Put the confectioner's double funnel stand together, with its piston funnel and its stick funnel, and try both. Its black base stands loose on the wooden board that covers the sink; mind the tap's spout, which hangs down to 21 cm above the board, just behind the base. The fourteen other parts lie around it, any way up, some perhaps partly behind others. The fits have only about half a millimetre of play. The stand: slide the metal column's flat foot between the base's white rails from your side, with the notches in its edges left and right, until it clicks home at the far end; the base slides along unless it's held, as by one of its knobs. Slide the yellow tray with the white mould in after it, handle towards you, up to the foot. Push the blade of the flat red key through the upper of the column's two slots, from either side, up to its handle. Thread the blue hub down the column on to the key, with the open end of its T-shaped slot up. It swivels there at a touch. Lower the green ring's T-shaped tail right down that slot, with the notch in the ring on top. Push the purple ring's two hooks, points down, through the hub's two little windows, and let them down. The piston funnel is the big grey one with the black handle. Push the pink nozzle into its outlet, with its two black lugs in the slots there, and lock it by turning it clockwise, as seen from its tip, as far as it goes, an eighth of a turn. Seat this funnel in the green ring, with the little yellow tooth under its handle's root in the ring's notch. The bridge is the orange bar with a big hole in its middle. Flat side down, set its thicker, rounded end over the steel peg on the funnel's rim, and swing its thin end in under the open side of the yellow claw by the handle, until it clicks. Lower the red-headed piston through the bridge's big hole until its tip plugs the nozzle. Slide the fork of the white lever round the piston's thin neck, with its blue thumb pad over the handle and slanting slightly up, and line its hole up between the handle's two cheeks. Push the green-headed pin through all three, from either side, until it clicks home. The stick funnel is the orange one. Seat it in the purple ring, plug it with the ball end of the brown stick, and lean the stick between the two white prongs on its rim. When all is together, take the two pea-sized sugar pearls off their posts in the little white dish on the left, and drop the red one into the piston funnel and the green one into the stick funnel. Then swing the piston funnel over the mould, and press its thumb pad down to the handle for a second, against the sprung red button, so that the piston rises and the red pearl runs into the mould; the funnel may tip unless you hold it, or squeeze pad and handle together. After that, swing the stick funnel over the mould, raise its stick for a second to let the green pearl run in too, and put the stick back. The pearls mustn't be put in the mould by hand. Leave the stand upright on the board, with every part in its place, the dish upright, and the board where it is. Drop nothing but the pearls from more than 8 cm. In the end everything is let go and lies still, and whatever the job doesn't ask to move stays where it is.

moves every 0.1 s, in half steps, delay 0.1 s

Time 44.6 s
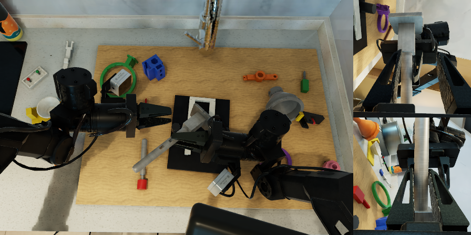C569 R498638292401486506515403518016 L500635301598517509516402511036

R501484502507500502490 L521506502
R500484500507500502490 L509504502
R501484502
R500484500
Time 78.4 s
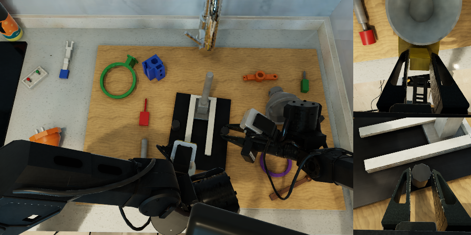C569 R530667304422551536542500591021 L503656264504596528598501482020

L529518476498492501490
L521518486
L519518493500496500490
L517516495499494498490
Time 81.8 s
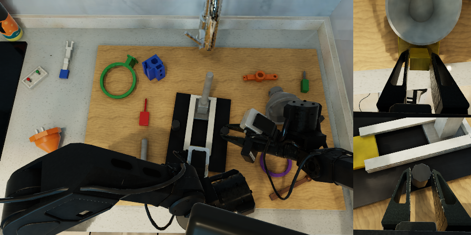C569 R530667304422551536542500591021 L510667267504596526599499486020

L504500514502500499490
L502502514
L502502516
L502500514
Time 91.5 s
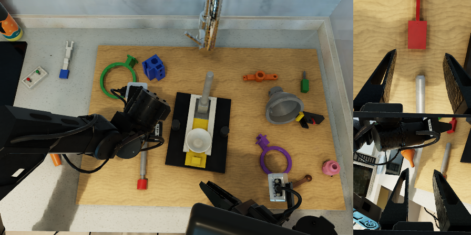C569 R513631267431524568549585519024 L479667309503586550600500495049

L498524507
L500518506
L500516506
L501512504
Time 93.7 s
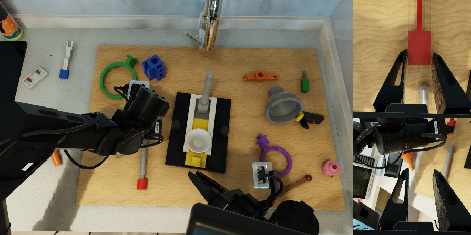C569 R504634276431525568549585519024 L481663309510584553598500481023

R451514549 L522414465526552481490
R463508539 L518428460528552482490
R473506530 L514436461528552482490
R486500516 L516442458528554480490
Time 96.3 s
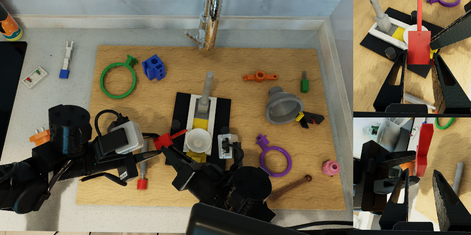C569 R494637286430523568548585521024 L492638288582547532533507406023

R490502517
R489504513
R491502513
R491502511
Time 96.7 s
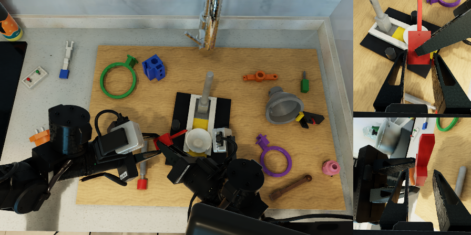C569 R492638289430523568548585521024 L492638288582547532533507406023

R491502511
R491504511
R493502506
R497500503502500499476
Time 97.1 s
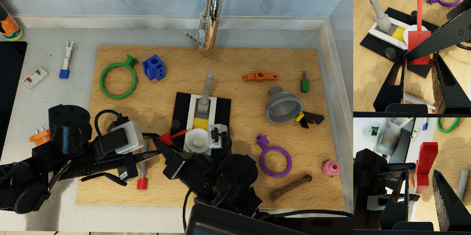C569 R490638290430522568548585521018 L492638288582547532533507406023

R501498502502500499476
R501502502500500500489
R500502500500500500491
R502502501500500500491
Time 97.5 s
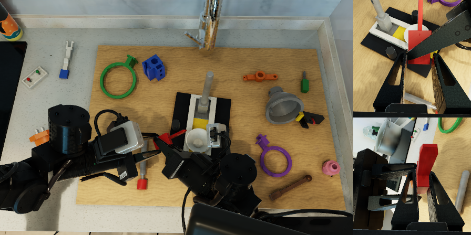C569 R490638290430522568548585522010 L491638288582547533533508406024

R502502499500500500491
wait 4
L500500500500500500514
L500500500500500500512
L500500500500500500509
R498496499
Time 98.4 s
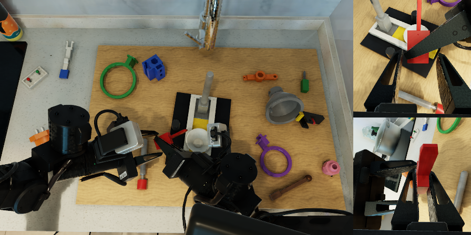C569 R491639290430522568548585521010 L492638288582547532533507406034

R498496499
hold
R526498512499508511491 L481490493
R552500525497516519491 L462480483
R562510562494528531491 L455466487
R557512588493536541491 L457454495
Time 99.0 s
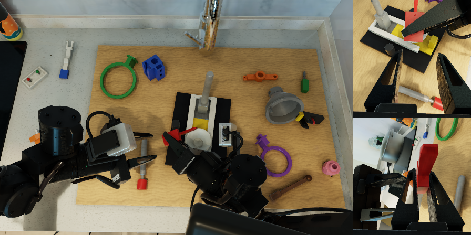C569 R498638296435515575537592514010 L487636285583547531532506405034

R518516597492536539491 L496444530498494499515
R484514593494532537491 L533438561495490497515
R458502582496524532491 L552444571495492497517
R450502576497520528491 L556462561493494498510
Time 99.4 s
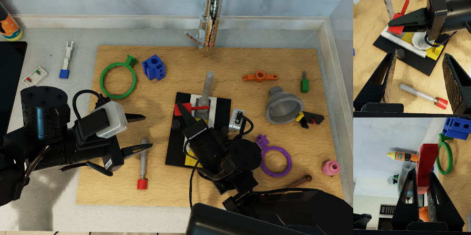C569 R499642314452505587514599502010 L489625294581547534537504407053

R455498564498516521491 L546476548496496499507
R460496552498514517491 L537486538496498501500
R481496538499510513491 L520496519
R500496529501508510491 L510500508
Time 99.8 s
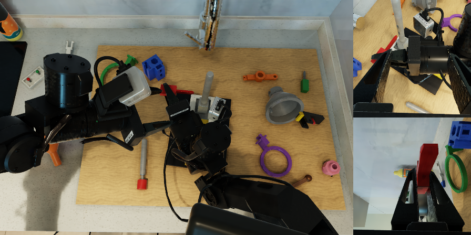C569 R491643324460502592501600498010 L496620302581547535539502408059

R513494517502506506491 L502504499
R517490508
R515494502
R515494500
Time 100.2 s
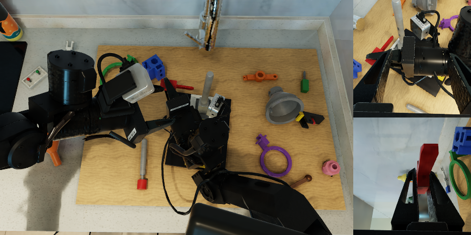C569 R493642326462501593499600499010 L496620301581548535539501408059

R510496499
R506498500
hold
hold
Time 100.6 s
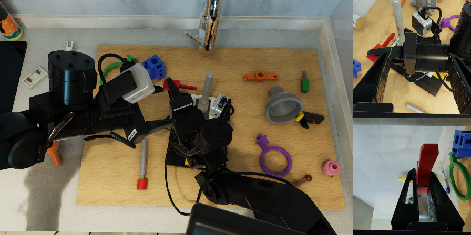C569 R495642326463501593499600499010 L496621301581548535539501408059

hold
hold
hold
hold
hold
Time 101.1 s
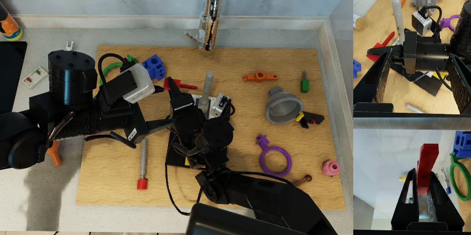C569 R495641326463500593499600499010 L496621301581548535539501408059

hold
R502500499501498498491
R506500498503498495491
R508500500501500498491
R506500498501500502491
R510502497
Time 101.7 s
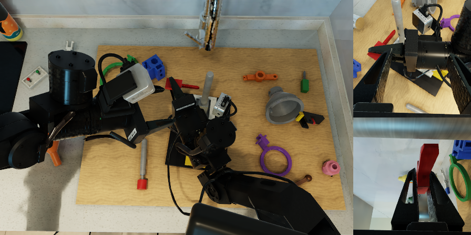C569 R496641326462500593500600500010 L496621301581548535539501408059

R514502496
R512500499
R508498500
R508500498
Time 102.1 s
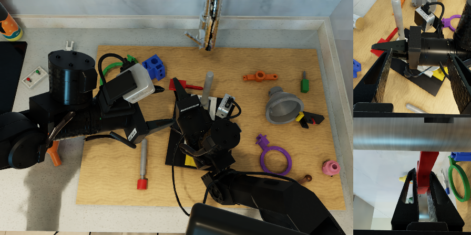C569 R498641326462500593499600500010 L496621301581548535539501408059

R512500499
R514500498
R512500499
R512502497
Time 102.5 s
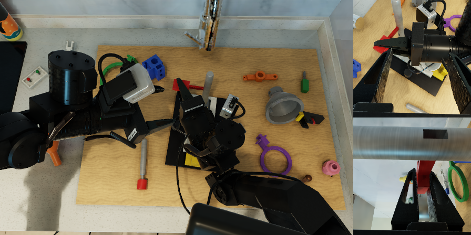C569 R501642326462500593499600500010 L496621301581548535539501408059

R514500496
R514500498
R512500499
R514500496
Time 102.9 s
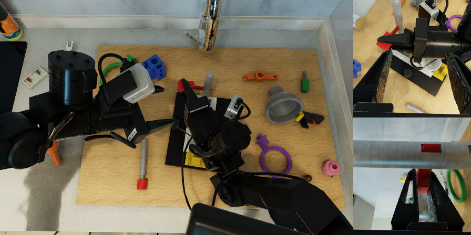C569 R503642325462500593499600500010 L496621301581548535539501408059

R512500497
R512500499
R514502498
R514500498
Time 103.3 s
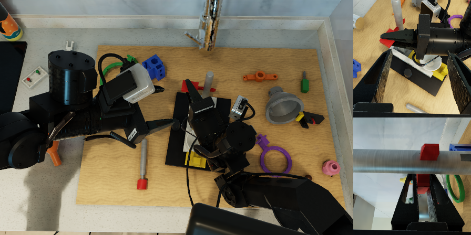C569 R506642325462500592499600500010 L496621301581548535539501408059

R514500498
R514500496
R512500497
R506500498
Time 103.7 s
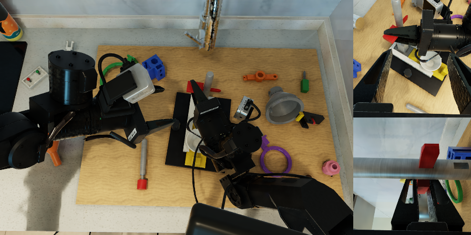C569 R508641324462500593499600500010 L496621301581548535539501408059

hold
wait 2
R500500500500500500518
R500502500500500500518
R500502500500500500513
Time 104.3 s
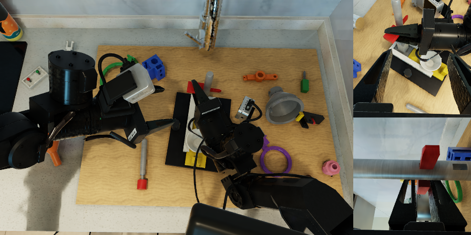C569 R508641324462499592499600500025 L496621301581548535539501408059

hold
hold
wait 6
R504498482 L489518520500496500500
R509498464 L475536538500492500500
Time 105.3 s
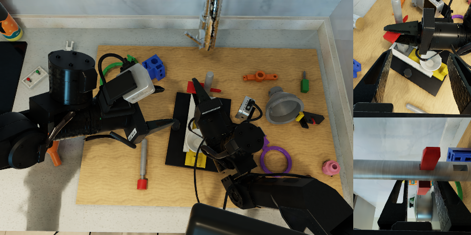C569 R509642323462500592499600500026 L495621304581547536540501408059

R521490447503500495500 L462560560498488501505
R526480437507498494500 L457574570495486504505
R542444457523496477508 L456580581495484505506
R555414481537494461508 L460580581497484503500
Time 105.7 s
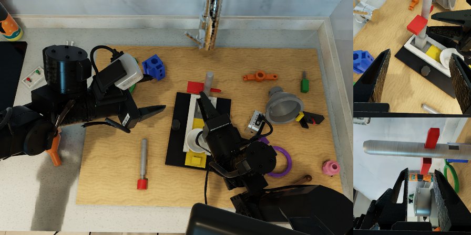C569 R514635313458495591512599511031 L488633317577548543549501413065

R562400506547494458510 L462580583496486501500
R561406517551494457507 L464582580497486503500
R554432523550494455509 L466586582497486503505
R551446528548494456506 L473586582497486503505
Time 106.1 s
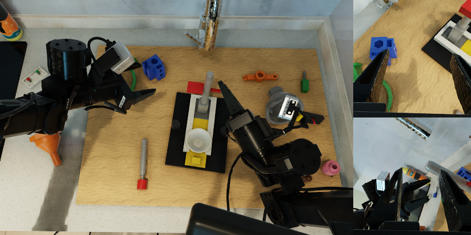C569 R524620315449480584536583542042 L482645331573548549556501417068

R550462532548494454509 L481582576497488503500
R548472532549494453506 L489576567497490503500
R549490536550494455509 L503560549496494501500
R547504537548494456507 L515546533
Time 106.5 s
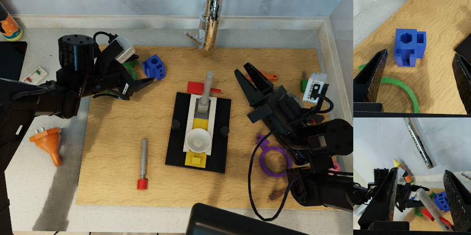C569 R532614320435471570554547570052 L480657344569550553561500421070

R544524538542494457508 L513526517
R541526535541494462505 L508512506
R533528528531496471500 L502504501
R525528522523498479500
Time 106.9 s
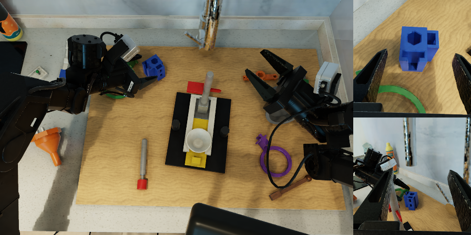C569 R540620326423472558558508581060 L481661346568550553562500421070

R512516513513500488500
R504504507
hold
R501496502
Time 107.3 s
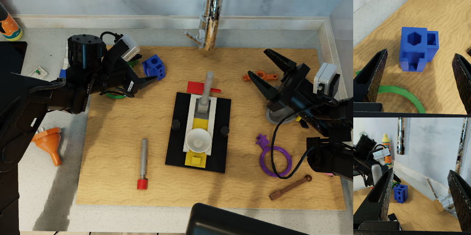C569 R540622327422473557558503581060 L482660346568550553561500421070

R501496502
R501496502
hold
hold
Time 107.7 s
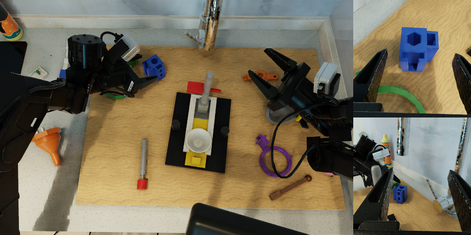C569 R540622327422473557558503581060 L482660346568550553561500421070

hold
L508506506
L518510512504502499500
L520514513
L515516510502502501500
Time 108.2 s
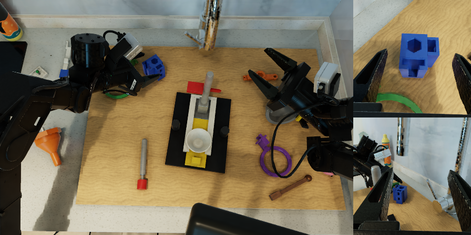C569 R540622327422473557558503581060 L484661348569548554561501421070

L510512508
L509512504
L510512506
L510514506498502501500
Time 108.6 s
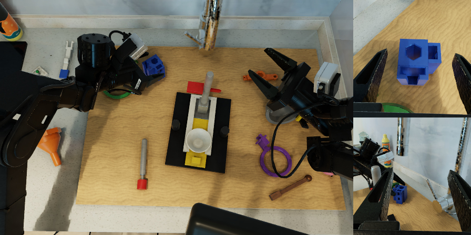C569 R540622327422473557558503581060 L486663349569548554561502421070

L510514506
L507510502498500499462
L502506499498500501462
L500504500498500501475
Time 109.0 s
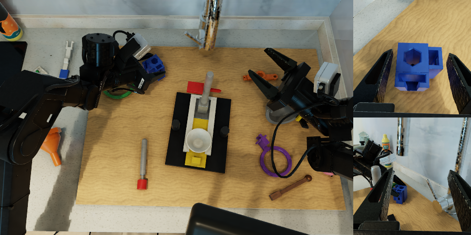C569 R540622327422473557558503581060 L487664350569548553561501420046

L500502500498500501487
L500502500500500500487
L499502498500500500487
hold
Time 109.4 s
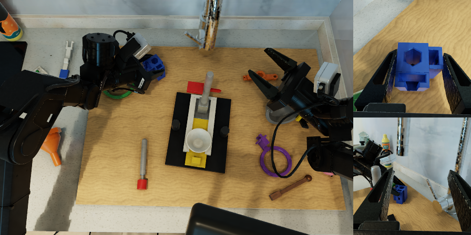C569 R540622327422473557558503581060 L487664350569549553561501420046

hold
hold
hold
L500480500
L500458500
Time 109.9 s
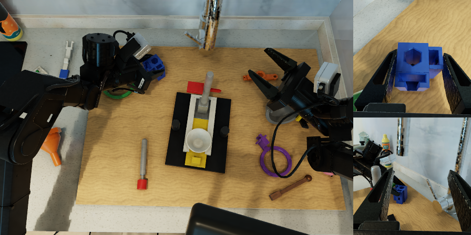C569 R540622327422473557558503581060 L487664350569550552561500420046

L499434475
L502414454506498498490
L505408426506496498490
L507410411505496496490
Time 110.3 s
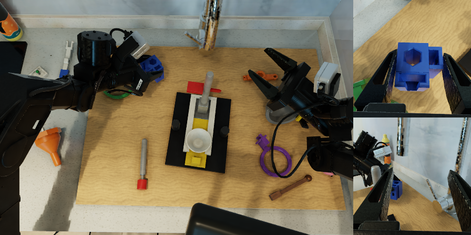C569 R540622327422473557558503581060 L487654342567551554562500422046

L511410402503496497490
L512410401504496499490
L521406403505496496490
L526406406505494496490
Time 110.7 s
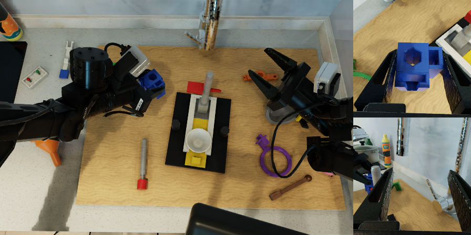C569 R540622327422473557558503581060 L490639321564552557566501425046

L536398418505494495490
L544392426505494495490
L559390451505492495490
L573392470502492493490
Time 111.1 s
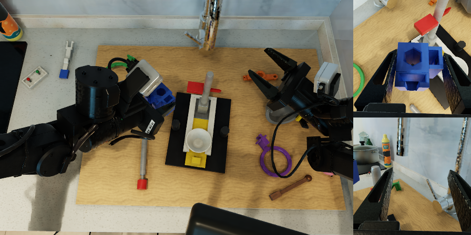C569 R540622327422473557558503581060 L497625309559553561571502430046

L585404506503492495490
L591418531501492496490
L575452546499494498490
L555480543500496500490
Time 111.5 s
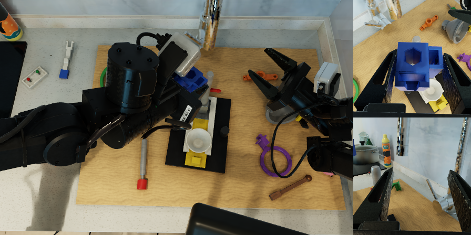C569 R540622327422473557558503581060 L512608312557550565575500434046

L537496538
L529498531
L518498522
L512500520499498498490
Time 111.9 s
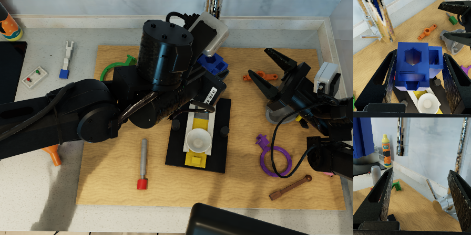C569 R540622327422473557558503581060 L518608318556551565576501435046

L511504516
L511504516
L510506514
L508506514
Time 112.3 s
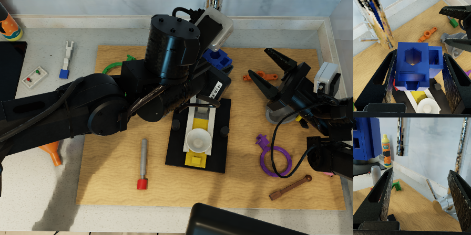C569 R540622327422473557558503581060 L520610320555551565576501435046

L503502512501498498490
L498498509504498499490
L495498505
L495502504504500499490
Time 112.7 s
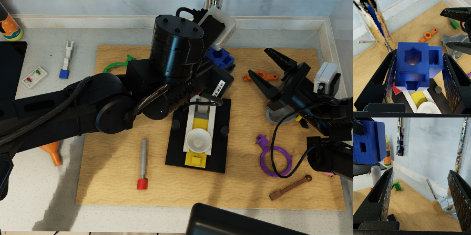C569 R540622327422473557558503581060 L520611321555551566576501435046

L495498504
L495494504
L497490505
L497490505
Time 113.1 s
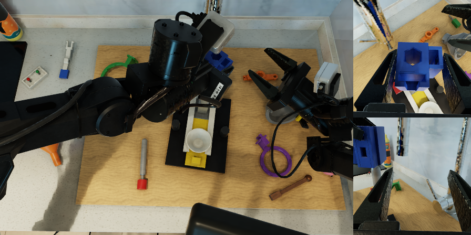C569 R540622327422473557558503581060 L520612321555550566576502435046

L497492505
L497492503
L499492502
L499494502
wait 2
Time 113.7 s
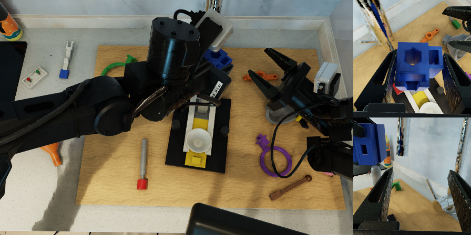C569 R540622327422473557558503581060 L520611321555550567577501436046

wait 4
L499506502498496499490
L497512505496492499490
L497514505496492499490
L502516501498498501490
L506516500501502504490
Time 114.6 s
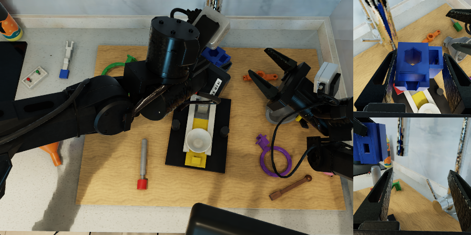C569 R540622327422473557558503581060 L519611322554549568579499438046

L504520499
L503522497
L501522498
L501520498
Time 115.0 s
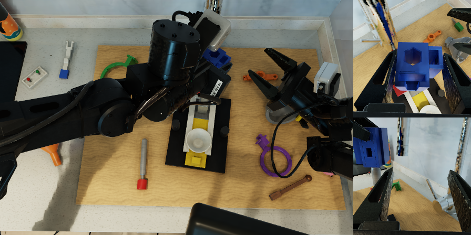C569 R540622327422473557558503581060 L519613322554549568578500438046

L501520498
L501522498
L501524498
L501526496
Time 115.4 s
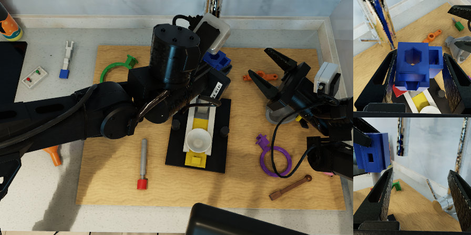C569 R540622327422473557558503581060 L520614322554548569579500438046

L501530496
L500536494495502505490
L500540494495502505490
L500546492493502506490
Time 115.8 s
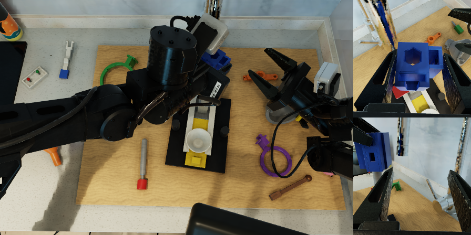C569 R540622327422473557558503581060 L520614323555546570579499438046

L500552492492502508490
L500554492492502510490
L500560492493502512490
L501566489491502513490
